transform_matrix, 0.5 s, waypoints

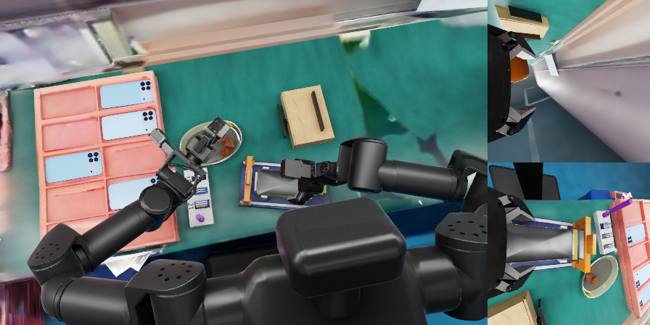R 273 -51 57, 10 46 -88, 98 -21 0, 90. L 421 115 262, 63 -74 24, -25 11 96, 96. Camera 65 122 1175, 25 -4 -97, -14 -99 0
right matrix: 0.189 0.977 0.097 0.273 0.861 -0.212 0.463 -0.051 0.473 -0.004 -0.881 0.057; gripper: 0.090
left matrix: 0.739 -0.246 0.627 0.421 0.663 0.106 -0.741 0.115 0.115 0.964 0.242 0.262; gripper: 0.096

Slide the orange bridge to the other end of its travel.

right matrix: 0.188 0.977 0.098 0.273 0.862 -0.212 0.461 -0.046 0.471 -0.002 -0.882 0.087; gripper: 0.075
left matrix: 0.741 -0.245 0.626 0.422 0.662 0.108 -0.741 0.155 0.114 0.963 0.242 0.252
